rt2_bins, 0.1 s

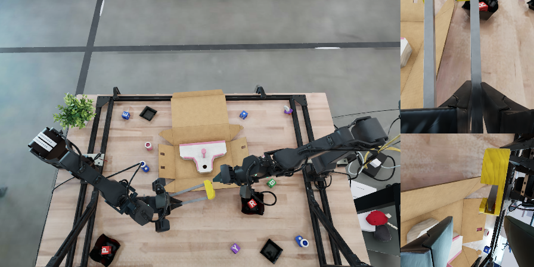R -63 -59 141, -5 81 -59, -14 58 80, 45. L -139 90 96, 12 -82 -56, -99 -15 0, 9. Camera -305 10 1041, 43 0 -90, -1 -100 0

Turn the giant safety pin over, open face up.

0 118 124 129 142 135 132 110 128 128 128 128 128 128 255
